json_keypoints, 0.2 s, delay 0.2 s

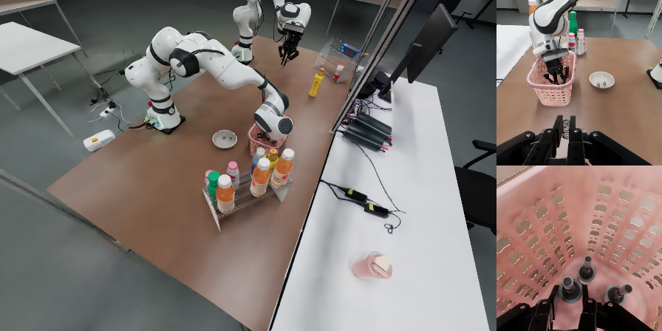R 613 -362 64, -37 47 -80, 79 62 0, 32. L 530 -9 345, 4 -82 -57, -100 -7 2, 13. Camera 844 -1156 876, -22 55 -81, 88 46 7
{"right": {"points": [657.2, -418.8, 159.9, 592.8, -378.0, 63.6, 633.7, -346.1, 63.8]}, "left": {"points": [525.1, 89.1, 413.0, 513.9, -10.4, 344.8, 546.8, -8.2, 344.2]}}

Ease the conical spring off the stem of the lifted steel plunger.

{"right": {"points": [657.1, -420.7, 140.1, 605.7, -373.3, 42.1, 621.3, -360.6, 42.1]}, "left": {"points": [525.1, 89.2, 413.0, 520.4, -9.9, 344.7, 540.5, -8.5, 344.3]}}
